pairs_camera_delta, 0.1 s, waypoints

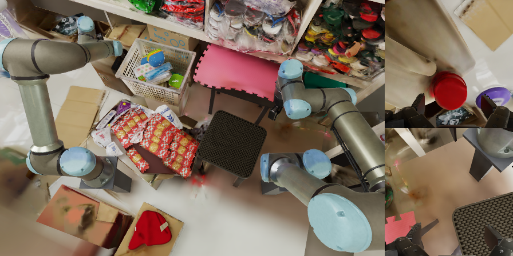R 404 -73 1013, 22 41 88, -68 71 -16, 88. L -628 -525 1367, -33 -3 94, -85 44 -29, 81. Camera 1064, -2 -40 -92

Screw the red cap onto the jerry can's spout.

R: position x=+0 y=-1 z=+0 rotation rx=-0.1 ry=-0.3 rz=-0.2 | L: position x=+23 y=+3 z=-66 rotation rx=+0.2 ry=+0.1 rz=-0.1 grip=+1
